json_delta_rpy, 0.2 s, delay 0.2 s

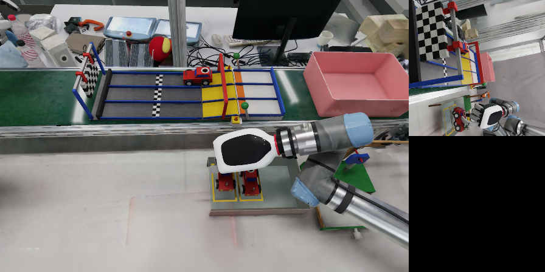R 462 -149 174, 0 0 -100, 4 100 0, 38, tips -20 112 195, -18 165 197, -17 126 121, -38 126 106, -58 118 91. L 772 412 476, 5 -99 15, 100 5 0, 54, tips 6 101 198, 2 169 198, 8 123 121, 30 123 107, 51 116 93. Camera 183 -26 823, 52 -8 -85, -7 -100 5

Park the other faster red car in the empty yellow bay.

{"right": {"position": {"x": -0.2, "y": 0.3, "z": 3.0}, "rotation": {"roll": 0.1, "pitch": 0.0, "yaw": -0.1}, "grip": 0.00}, "left": {"grip": 0.61}}
